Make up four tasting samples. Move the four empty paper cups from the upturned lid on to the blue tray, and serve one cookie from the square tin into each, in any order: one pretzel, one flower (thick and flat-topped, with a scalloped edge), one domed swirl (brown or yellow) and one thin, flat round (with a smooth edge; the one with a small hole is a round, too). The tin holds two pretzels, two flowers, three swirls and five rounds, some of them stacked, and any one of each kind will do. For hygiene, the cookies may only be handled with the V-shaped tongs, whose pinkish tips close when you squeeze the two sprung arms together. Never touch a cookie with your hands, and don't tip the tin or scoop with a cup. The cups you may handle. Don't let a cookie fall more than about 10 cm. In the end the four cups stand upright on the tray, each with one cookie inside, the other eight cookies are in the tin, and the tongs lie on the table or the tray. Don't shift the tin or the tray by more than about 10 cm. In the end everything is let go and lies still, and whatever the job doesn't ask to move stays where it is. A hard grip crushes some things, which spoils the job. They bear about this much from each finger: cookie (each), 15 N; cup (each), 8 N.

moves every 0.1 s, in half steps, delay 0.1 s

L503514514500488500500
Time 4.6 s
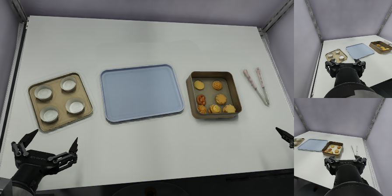C564 R638642298474558577594498533103e640604151 L467643285514558580599500483102e477596137

L505530527498474499500
L517538539499468497491e517544523
L520540544498464499491e514552531
L522544543496464499488
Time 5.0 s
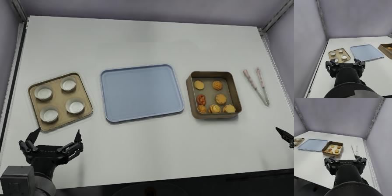C564 R638642298474558577594498533103e640604151 L466651292494560580600501507095e482605141

L524542545499464497493
L521544546500464496491e507566560
L520546542497466497494e499560564
L516530525496482499500
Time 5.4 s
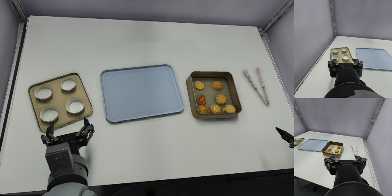C564 R638642298474558577594498533103e640604151 L468658299476561576595500531086e486617150

L516528521497484497495
L505528521498478499500e517538545
L512526524499482497500e505532543
L510522519498486499500
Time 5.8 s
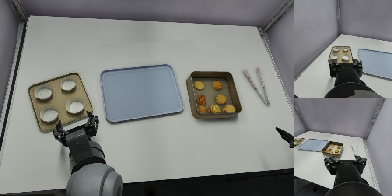C564 R638642298474558577594498533103e640604151 L469663304465562570590500544080e489625160

L505520515498488499500
L508518514499490497500e489516528
L503514510500490500500e469510525
L503508508
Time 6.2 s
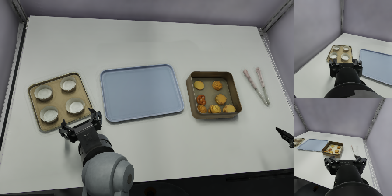C564 R638642298474558577594498533103e640604151 L470667307460563567585500552080e490629166

L509510505498496499495
L502510507498494499494e473506522
L505512508499494497500e463506524
L501510509500494500500
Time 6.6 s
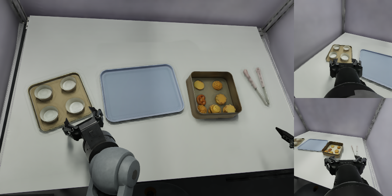C564 R638642298474558577594498533103e640604151 L470668308457563564583500556075e486631170

L504508506
L504504501e475500510
Le472498506
hold
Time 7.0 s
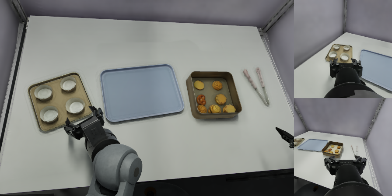C564 R638642298474558577594498533103e640604151 L471669309456563564582499558074e483631172

hold
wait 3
L492516514
L486532527
L474542535e448502540
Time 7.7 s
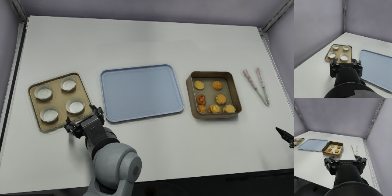C564 R638642298474558577594498533103e640604151 L470672312456563564582499557074e480632175

L471542536e438498545
L477524521
L489520513
L490520515
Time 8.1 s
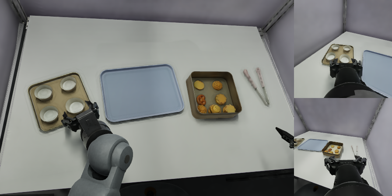C564 R638642298474558577594498533103e640604151 L466677317456563564582499557074e473632180

L489514511499500502495e474496518
L492506503499500502495e477494510
L497500501499500502495
L500502500500500500495
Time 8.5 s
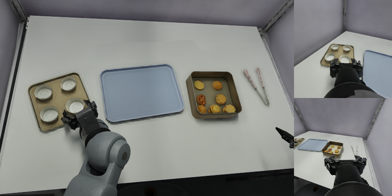C564 R638642298474558577594498533103e640604151 L465679319456563564582500557070e470632183

L501502498500500500495
L501502498500500500495
L499502497500500500495
L498500499500500500495
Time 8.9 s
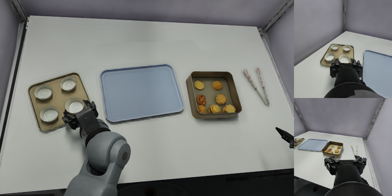C564 R638642298474558577594498533103e640604151 L465679319456563564582500557065e470632183

L498500499500500500495
L500500500500500500495
L500480500500500500508
L498460499
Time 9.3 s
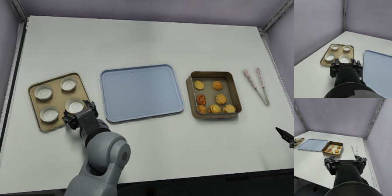C564 R638642298474558577594498533103e640604151 L465678318456563564582500557064e470631183

L499448502
L499452504e470492517
L500470504e470492517
L500484506
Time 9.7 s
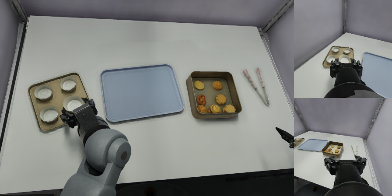C564 R638642298474558577594498533103e640604151 L464670318455563564582500557064e468631184

L506498502
hold
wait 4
L522498508500504500500
L542498518500508500500
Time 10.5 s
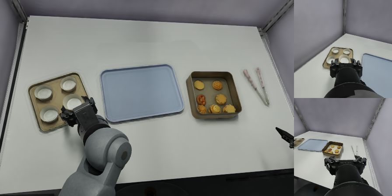C564 R638642298474558577594498533103e640604151 L466670319456563564582500557064e467631185

L559500525498512499500
L563502526498512499500e491506540
L567502527500512500500e488506543
L564502529499512502500
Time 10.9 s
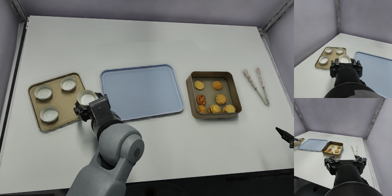C564 R638642298474558577594498533103e640604151 L479670324462563568587499550064e468633192

L565502527499512502500
L567502527500512500500
L567504527500514500500e502506541
L567502527500514500500e498504546
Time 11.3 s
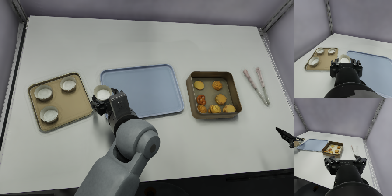C564 R638642298474558577594498533103e640604151 L491670329467563570590499543064e470635198

L564502529499512502500
L567502527499512502500
L567502527500512500500
L565504527500512500500e504502546
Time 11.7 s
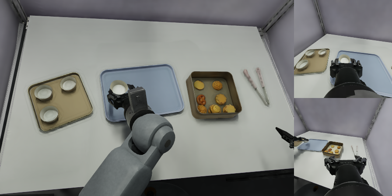C564 R638642298474558577594498533103e640604151 L507669336474563573594499534064e472636208

L567504527500514500500e501500554
L564502529499514502500
L565502527497512501500
L569502528498512499500
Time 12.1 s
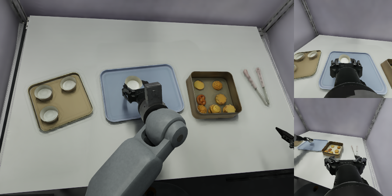C564 R638642298474558577594498533103e640604151 L518669341480563575597500526064e474637216

L567504527500512500500e501492558
L565506527499514502500e496488562
L560502529499514502500
L560504527500512500500
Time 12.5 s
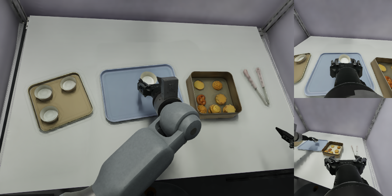C564 R638642298474558577594498533103e640604151 L532669346487563577598499517064e476636226

L541504516500506500500e499488542
L532512512499506502500e487484544
L526512516500508504500
L527516512499508502500
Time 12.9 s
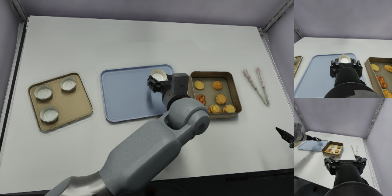C564 R638642298474558577594498533103e640604151 L541670350491563577599499512064e477634234

L519520507
L511522506e489488524
L507524503e486486527
L499518504
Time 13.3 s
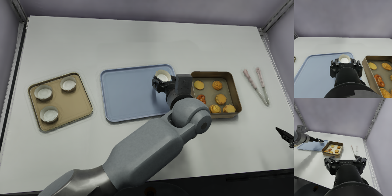C564 R638642298474558577594498533103e640604151 L546673352494563578600499509064e477633238

L499514502
L499512502
L501510503e489492511
L500514500e487492512
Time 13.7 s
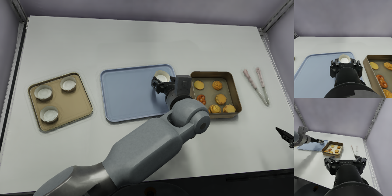C564 R638642298474558577594498533103e640604151 L547676352494563577600499509064e476632240

L496514500
L496516499
L498510499500500500514
L498504499500500500512
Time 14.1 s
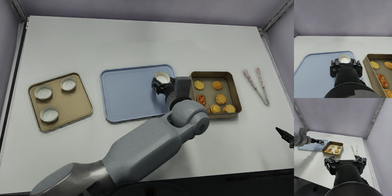C564 R638642298474558577594498533103e640604151 L546677352493563578600499509067e475631241

L498504499498502499509
L498504499
L496502500
hold
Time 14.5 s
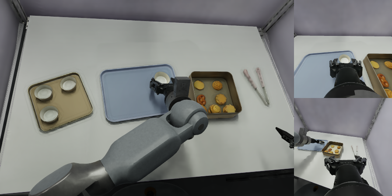C564 R638642298474558577594498533103e640604151 L546678352494563577600499509076e475631241

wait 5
L500478494500496500500
L501456487500492500500
L493444478503488499500
L481448471501486498500
